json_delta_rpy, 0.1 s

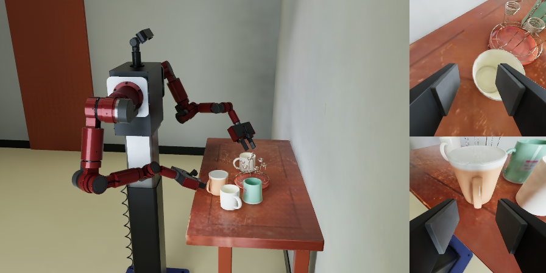R 331 -183 74, 69 51 -51, 60 -80 0, 44. L 574 195 125, 48 -50 -72, -71 -71 2, 44. Camera 516 -1777 904, -10 93 -34, 99 10 0

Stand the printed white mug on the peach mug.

{"right": {"grip": 0.56}, "left": {"position": {"x": -0.5, "y": -0.2, "z": -0.2}, "grip": 0.56}}
